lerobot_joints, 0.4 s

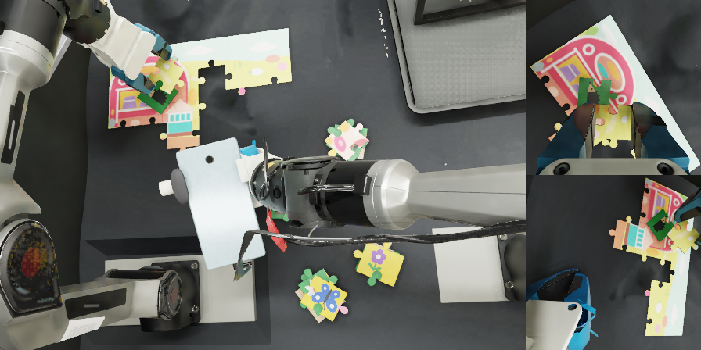R joints 76 97 -55 -22 20 128, 168 136 24, 31 47 -83, 92 9 39, 0. L joints -4 92 -73 7 68 73, 340 246 68, 20 6 -98, 81 -57 13, 40. Camera 1 0 703, 23 14 -96, -9 -98 -16
{"right_j1.pos": 76.2, "right_j2.pos": 96.9, "right_j3.pos": -54.5, "right_j4.pos": -22.1, "right_j5.pos": 20.4, "right_j6.pos": 127.8, "right_grip.pos": 0, "left_j1.pos": -4.4, "left_j2.pos": 91.9, "left_j3.pos": -73.4, "left_j4.pos": 7.1, "left_j5.pos": 68.1, "left_j6.pos": 73.1, "left_grip.pos": 30}

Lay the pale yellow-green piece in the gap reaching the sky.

{"right_j1.pos": 61.1, "right_j2.pos": 93.9, "right_j3.pos": -56.6, "right_j4.pos": 8.9, "right_j5.pos": 28.2, "right_j6.pos": 110.5, "right_grip.pos": 0, "left_j1.pos": -15.0, "left_j2.pos": 90.6, "left_j3.pos": -68.5, "left_j4.pos": 8.8, "left_j5.pos": 63.9, "left_j6.pos": 30.3, "left_grip.pos": 27}
